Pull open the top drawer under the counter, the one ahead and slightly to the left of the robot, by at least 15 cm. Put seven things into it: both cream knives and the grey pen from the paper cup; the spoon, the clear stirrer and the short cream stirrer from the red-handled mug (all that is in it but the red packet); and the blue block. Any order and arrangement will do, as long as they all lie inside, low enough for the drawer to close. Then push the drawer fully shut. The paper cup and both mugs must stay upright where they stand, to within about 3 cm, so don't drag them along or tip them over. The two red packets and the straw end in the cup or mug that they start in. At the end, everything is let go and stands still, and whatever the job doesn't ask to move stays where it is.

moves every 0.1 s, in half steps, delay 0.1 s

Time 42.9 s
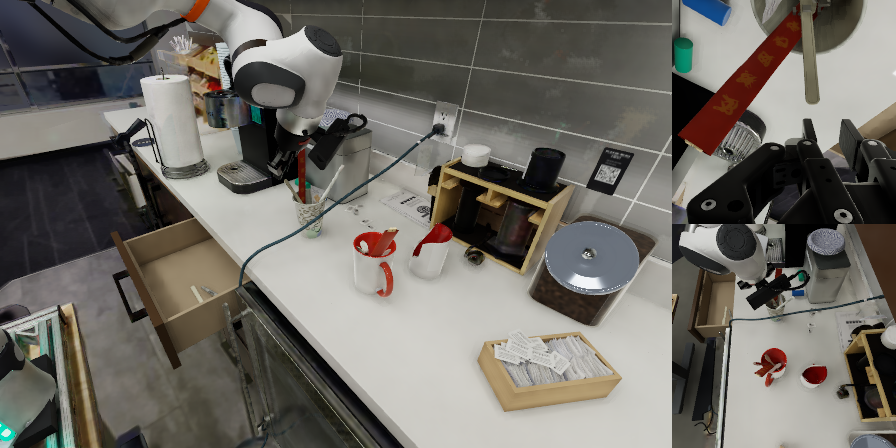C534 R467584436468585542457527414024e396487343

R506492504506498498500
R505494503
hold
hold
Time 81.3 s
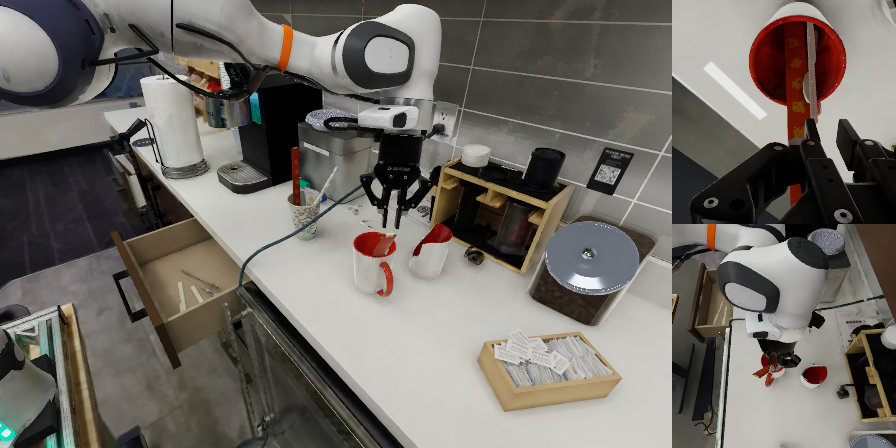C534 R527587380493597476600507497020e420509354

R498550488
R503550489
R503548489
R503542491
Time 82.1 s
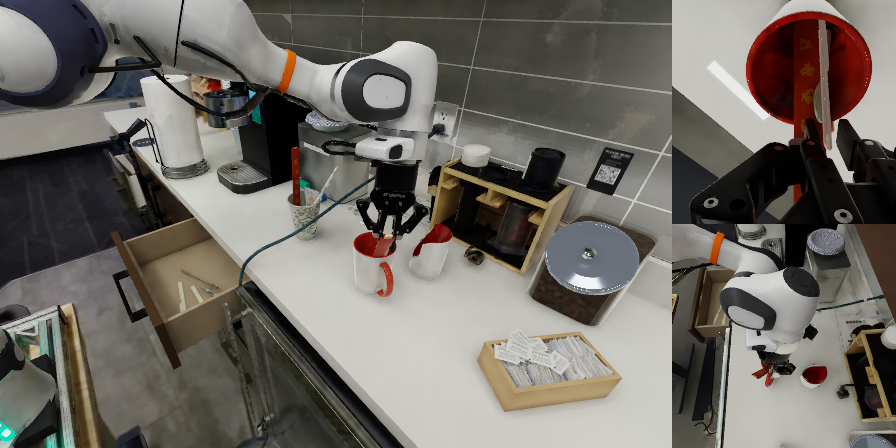C534 R526598377492597476600508497020e420509353

R506504500
R506504498
R506504498
R504502499
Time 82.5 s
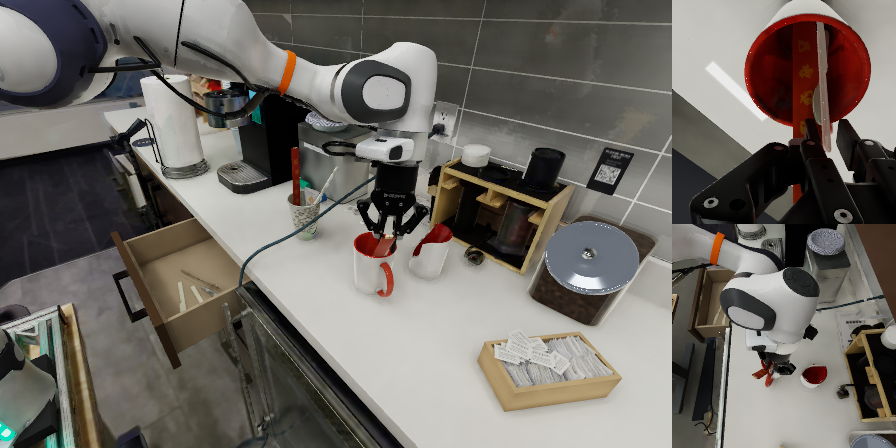C534 R526598377493597476600507497020e420509353

hold
R499498498499502498480
R499498498499502498480
R499498498499502498483
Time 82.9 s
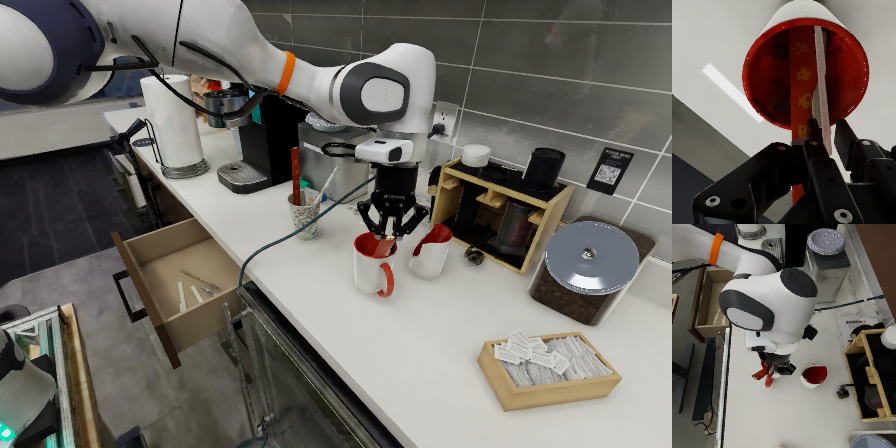C534 R526598377494597477600506498006e420509353

R499500498497502499494
hold
hold
hold
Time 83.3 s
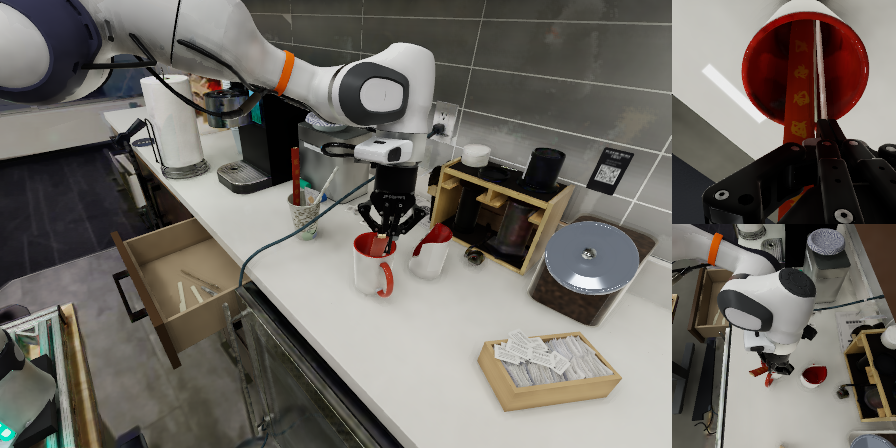C534 R526598377494597477600506497002e419508353

hold
hold
hold
hold
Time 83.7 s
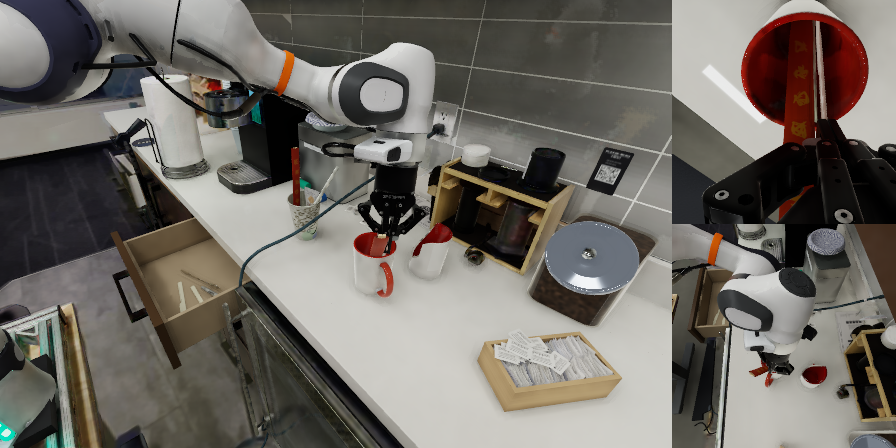C534 R526598377494597477600506496002e419508353

R503484489
R504466480
R503448470
R501432464
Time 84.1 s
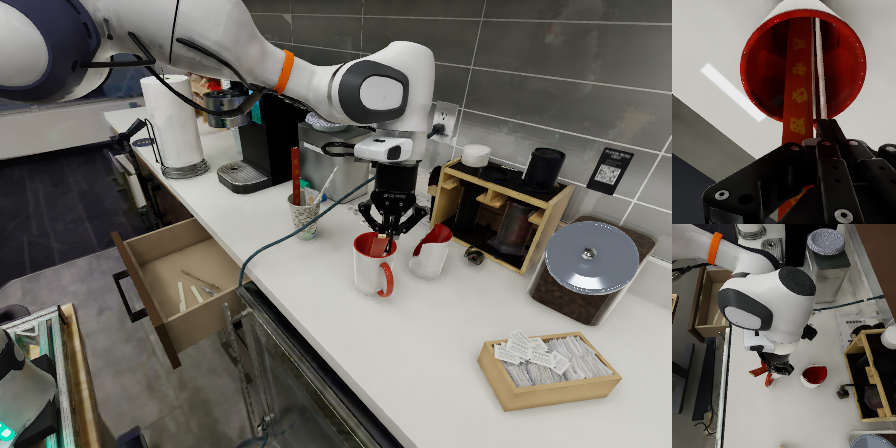C534 R527596376495597476600504496002e419507353

R499410458
R500394454
R502382453501494504498
R504376453501494504498
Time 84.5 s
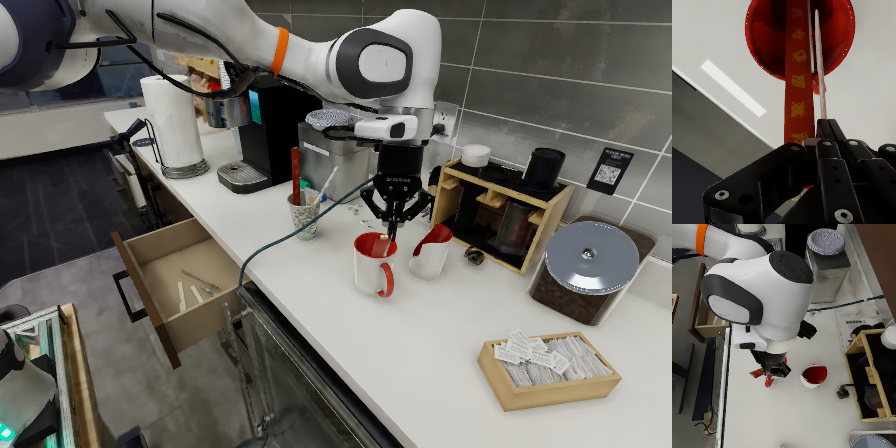C534 R527583370495597476600504494002e416504350

R503392457501494504498
R504410465501494504498
R503446478501494504498
R503474489500494506498
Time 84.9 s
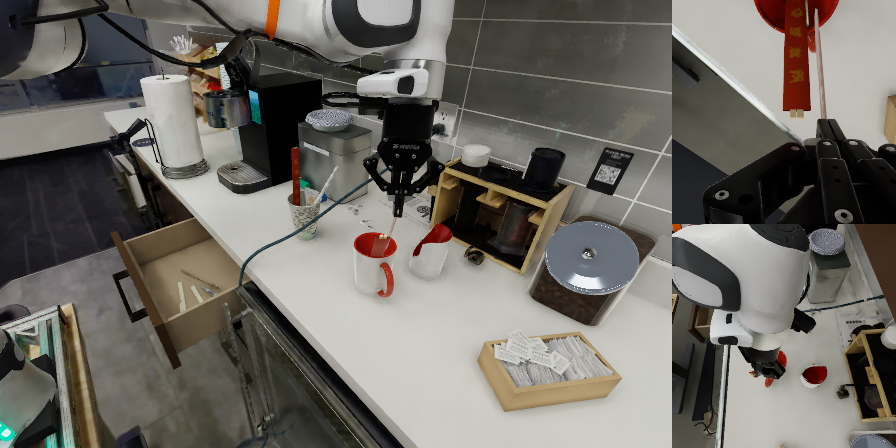C534 R527569365496597476600503495002e415501348

R503492495500494506498
R503500497500494506498
R505500496499494504498
R506500498499494504498
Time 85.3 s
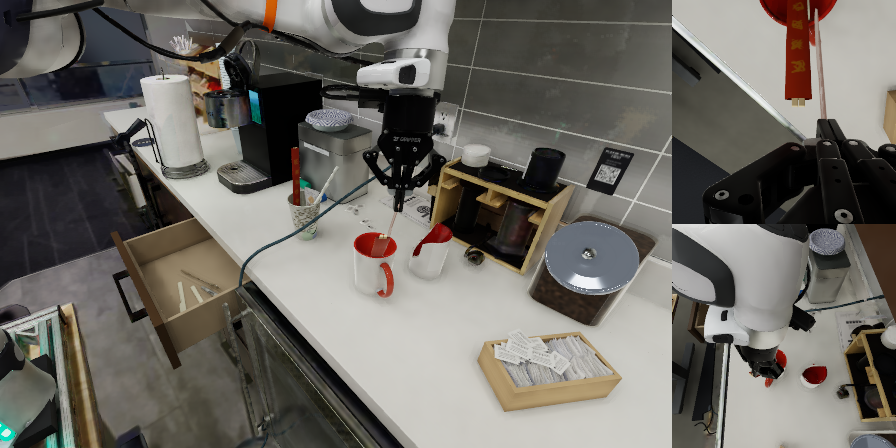C534 R526567365495597476600504495002e415501348

R508500498
R508500498
R506502500
R504500501
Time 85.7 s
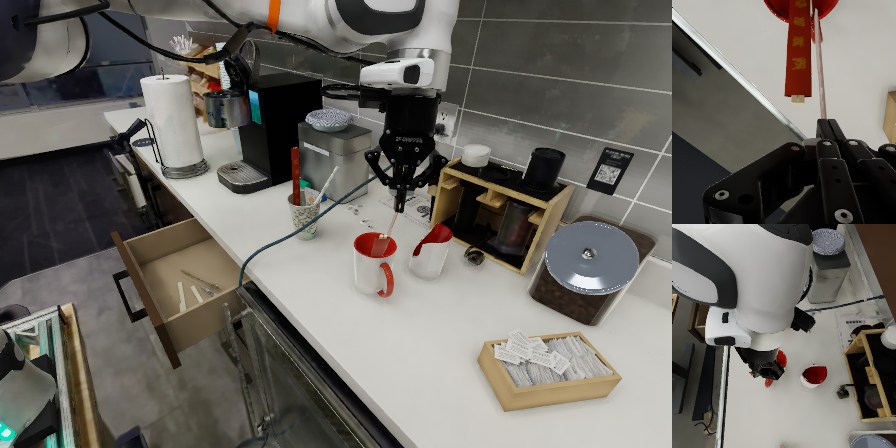C534 R527567364494597476600505497002e416502348

hold
hold
hold
hold
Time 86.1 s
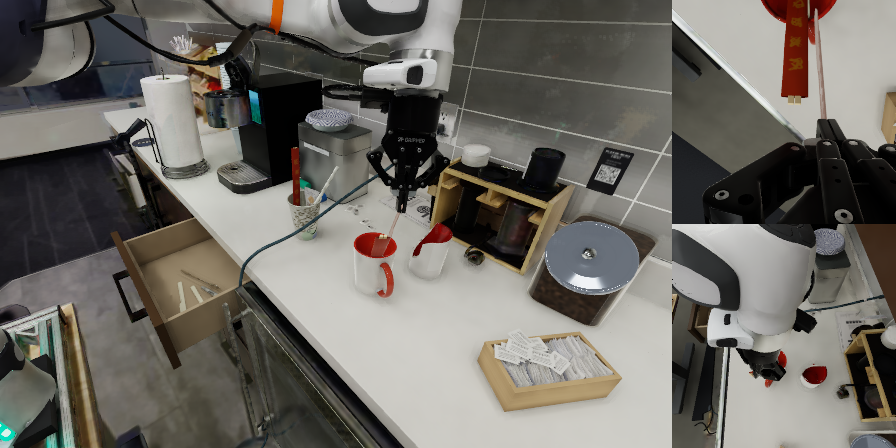C534 R528567364494597476600506497002e417503348

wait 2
R477500507506498504498
R458498513511494507498
R416516533522490516498
R378534552533486523498
R340550566541482529498
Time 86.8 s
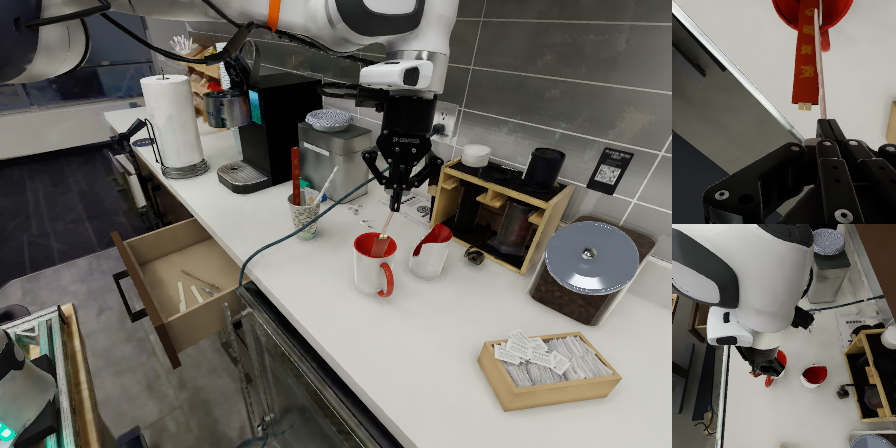C534 R522569368489597480599512502002e414500347

R321562572545478530498
R312568575547478529498
R306572575549478528498
R305574573546480527498
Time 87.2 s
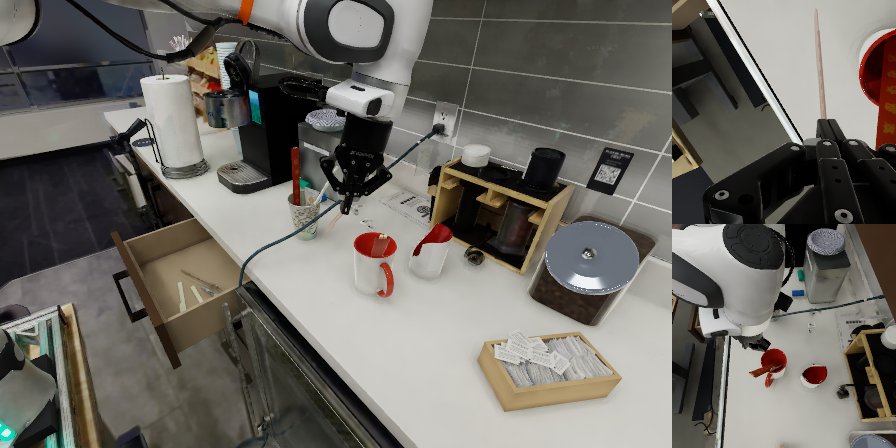C534 R499578380473596497595527518002e405493344

R308576570546480525498
R309578567545480521498
R313580566542480518498
R315582566540482512498
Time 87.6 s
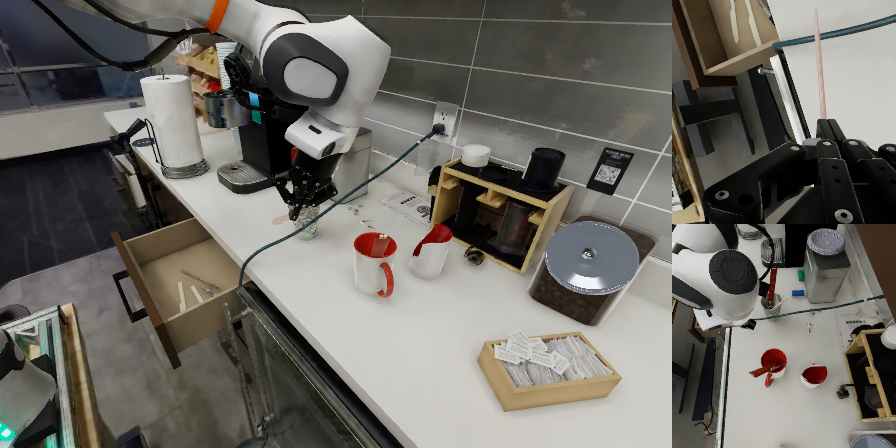C534 R473589391458590512586535537002e397487341

R317584565537482509498
R318586562533482506498
R322586559533480504498
R325588558532480500498
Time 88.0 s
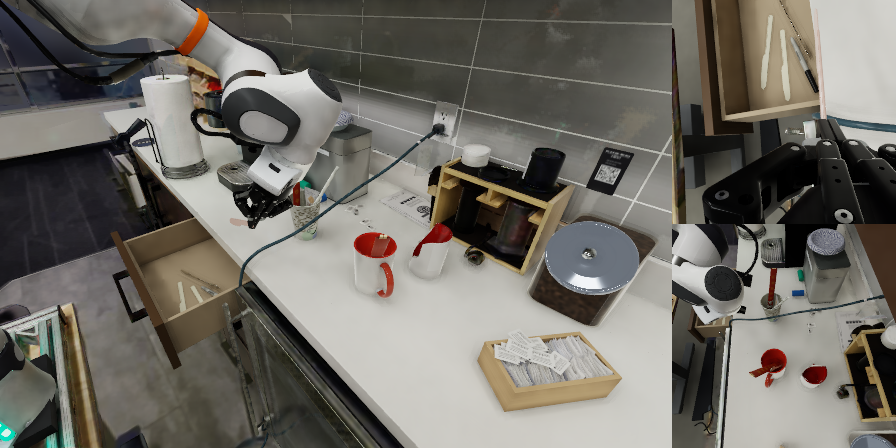C534 R448602403449584520577534554002e391485341

R331590554528482497498
R334594551527482493498
R335594549525482492498
R337594548524482490498
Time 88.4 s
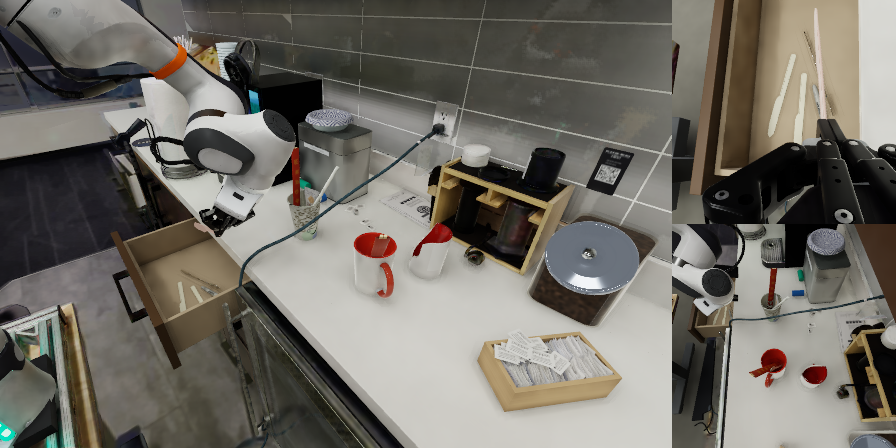C534 R423616414445580524568526569002e387484344

R341596547522482489498
R346600545522482489498
R350604544520482489498
R360614541520482491498
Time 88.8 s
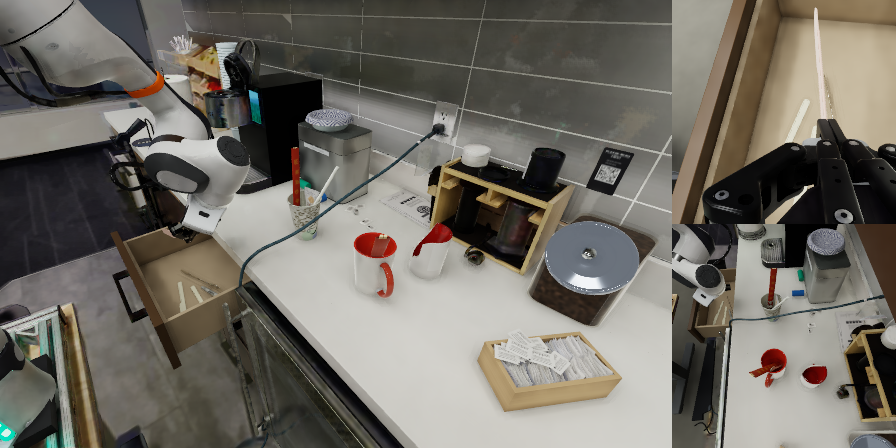C534 R398628424444578528559514580002e385486350

R369620538518482492498
R407638524515488493498
R442654510513492494498
R481658500509496495498
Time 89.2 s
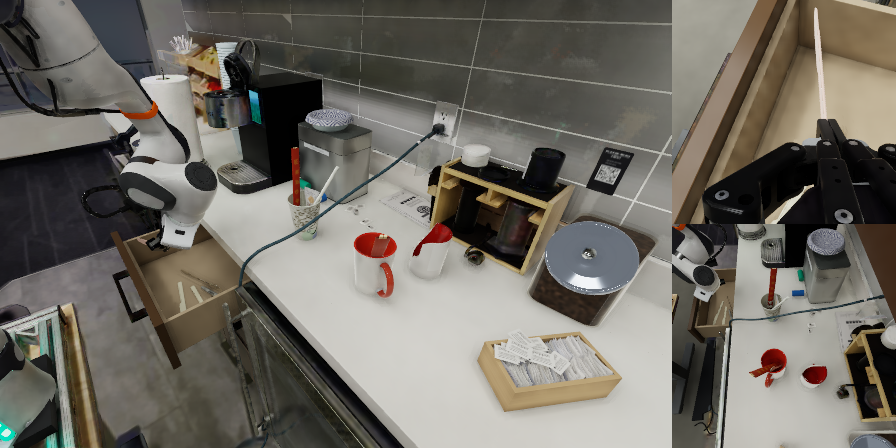C534 R378644431442576530549503587002e390493361

R504658494505500496498
R517638493
R520616489499506496498
R522580489497506497498
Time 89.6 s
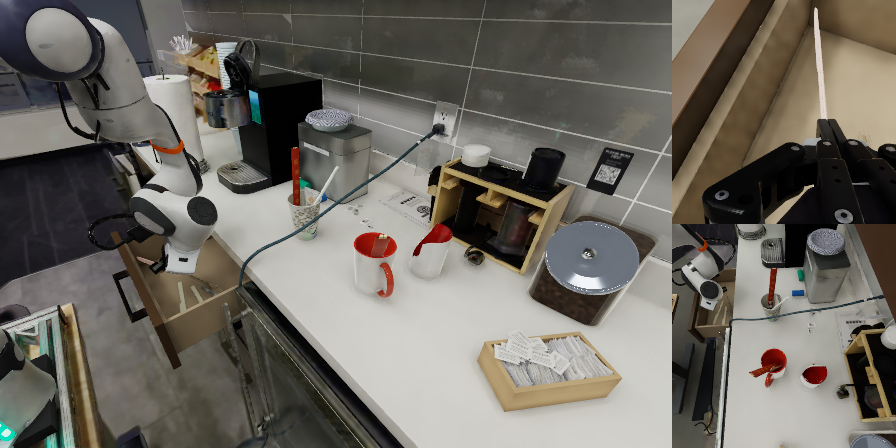C534 R376662432441574531547500589002e400504372

R523550486496508495498
R522528484494508494532
R521516481494508494532
R518512477493506492529
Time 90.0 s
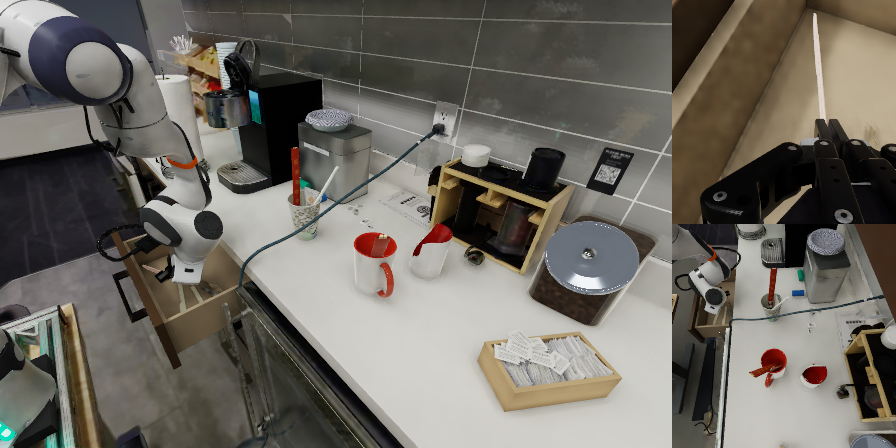C534 R377667433440573533547499588015e404510375

R517514474494506494519
R511512475494504494509
R505508477494502496500
R499504484
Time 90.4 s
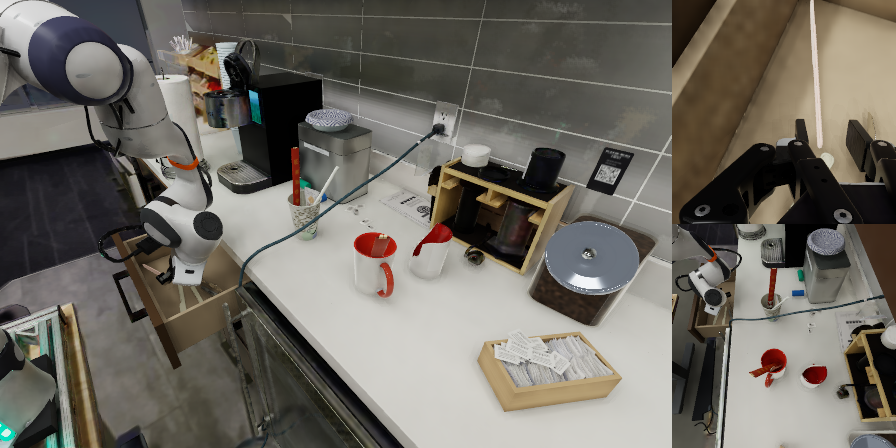C534 R379668431443575533549500587035e404510375

R497500490
R497498497
R498496501
R501494502
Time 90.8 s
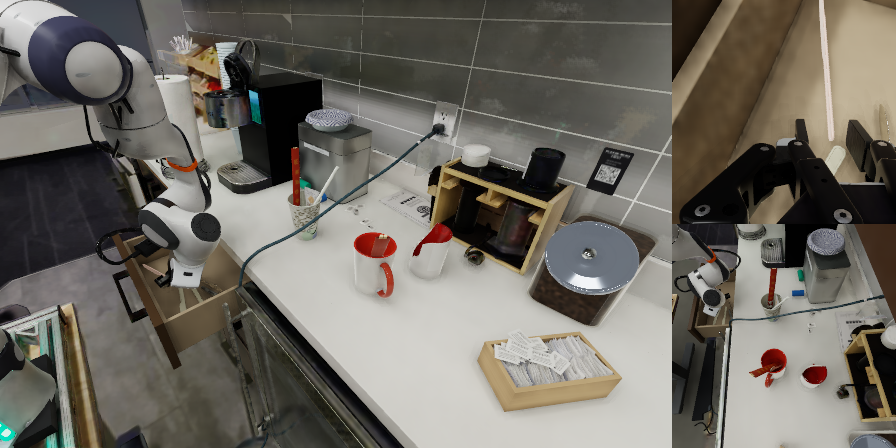C534 R379669430443576531549500587035e403510375

R501494502
R503494501
R503496501
hold
